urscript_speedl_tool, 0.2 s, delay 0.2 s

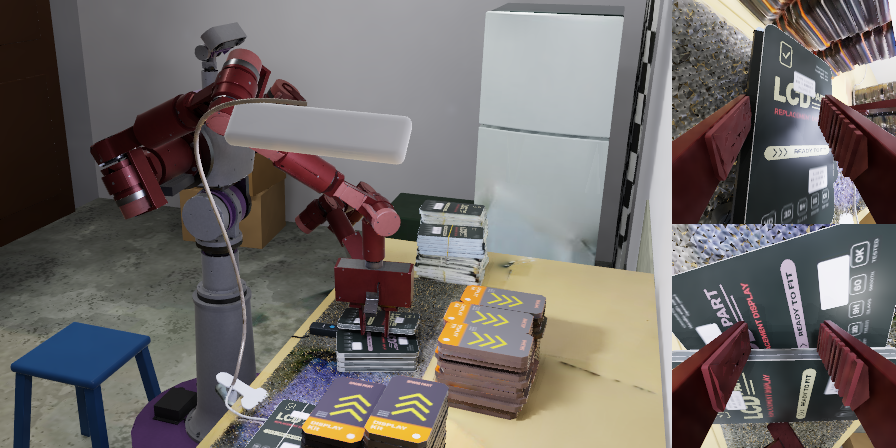R 85 783 1478, 3 99 10, -97 1 23, 44. L 113 771 1576, 44 60 -67, -13 -69 -71, 45. Camera 865, 0 34 94, 100 0 0

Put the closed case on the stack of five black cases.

speedl(in_tool([0.050, -0.021, -0.006, -0.06, -0.03, -0.22]), a=5) # right
rq_move(133) # right
speedl(in_tool([-0.025, 0.034, 0.031, 0.13, 0.16, -0.14]), a=5) # left
rq_move(133) # left
